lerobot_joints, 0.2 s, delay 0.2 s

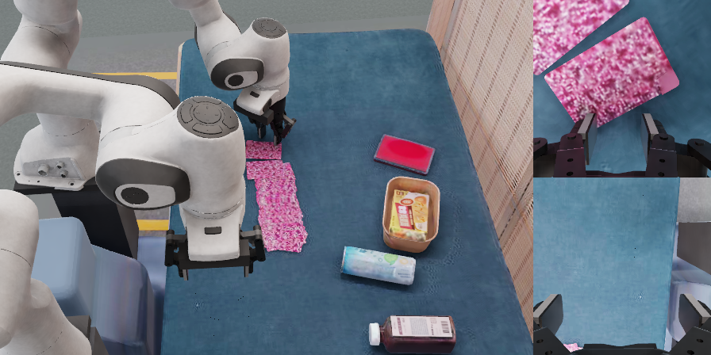R joints -1 -40 1 -154 -1 112 45, 325 -258 304, -3 -3 -100, -100 0 3, 85. L joints -12 19 14 -145 -12 164 95, 454 287 20, 1 3 -100, -79 61 1, 34. Camera 363 -760 1142, 5 63 -77, 100 -8 0
{"right_j1.pos": -1.0, "right_j2.pos": -39.7, "right_j3.pos": 0.7, "right_j4.pos": -153.9, "right_j5.pos": -1.1, "right_j6.pos": 112.0, "right_j7.pos": 44.6, "right_grip.pos": 100, "left_j1.pos": -12.1, "left_j2.pos": 19.5, "left_j3.pos": 13.9, "left_j4.pos": -145.2, "left_j5.pos": -12.0, "left_j6.pos": 164.3, "left_j7.pos": 95.1, "left_grip.pos": 40}

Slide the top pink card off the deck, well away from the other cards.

{"right_j1.pos": -1.0, "right_j2.pos": -39.7, "right_j3.pos": 0.7, "right_j4.pos": -153.9, "right_j5.pos": -1.1, "right_j6.pos": 112.0, "right_j7.pos": 44.6, "right_grip.pos": 100, "left_j1.pos": -11.2, "left_j2.pos": 20.5, "left_j3.pos": 17.9, "left_j4.pos": -145.5, "left_j5.pos": -9.1, "left_j6.pos": 165.6, "left_j7.pos": 96.4, "left_grip.pos": 40}
